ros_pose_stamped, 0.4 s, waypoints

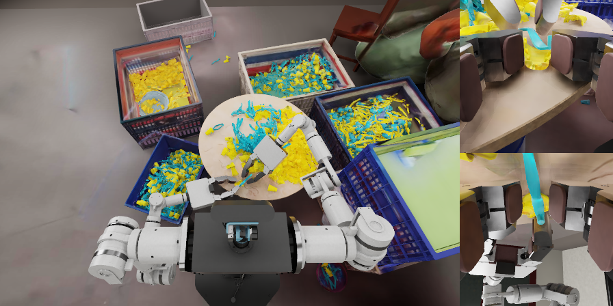R 414 -57 24, -43 57 -70, -80 -60 0, 37. L 385 0 19, 31 -94 -16, -95 -32 0, 28. Camera -102 27 1354, 46 1 -89, 0 -100 -1
right_pose: {position: {x: 0.4143, y: -0.0570, z: 0.0238}, orientation: {x: -0.826, y: 0.411, z: 0.346, w: 0.172}}
right_gripper: {position: 0.0369}
left_pose: {position: {x: 0.3848, y: 0.0001, z: 0.0191}, orientation: {x: 0.618, y: -0.446, z: 0.526, w: 0.379}}
left_gripper: {position: 0.0279}

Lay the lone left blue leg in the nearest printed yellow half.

right_pose: {position: {x: 0.4126, y: -0.0570, z: 0.0236}, orientation: {x: -0.827, y: 0.411, z: 0.342, w: 0.171}}
right_gripper: {position: 0.0269}
left_pose: {position: {x: 0.3851, y: 0.0003, z: 0.0190}, orientation: {x: 0.617, y: -0.447, z: 0.526, w: 0.378}}
